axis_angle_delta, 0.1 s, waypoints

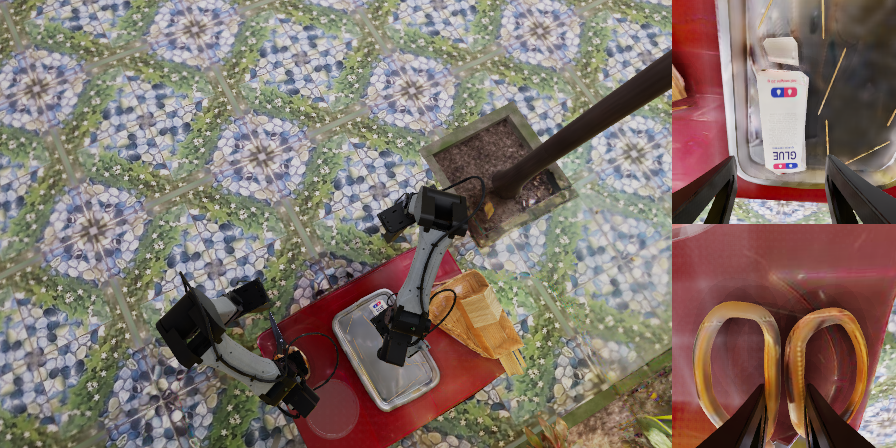R 226 -231 31, -2 0 -100, -4 -100 0, 27. L 247 78 80, 2 0 -100, 12 -99 1, 61. Camera 141 -37 1116, -19 10 -98, 47 88 0

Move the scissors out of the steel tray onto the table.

right position: 0.1 0.0 -0.3; rotation: 0.26 -0.96 -0.08 0.9; gripper: 2.0
left position: -0.7 0.0 -1.0; rotation: 0.54 0.80 0.25 1.7; gripper: 6.0
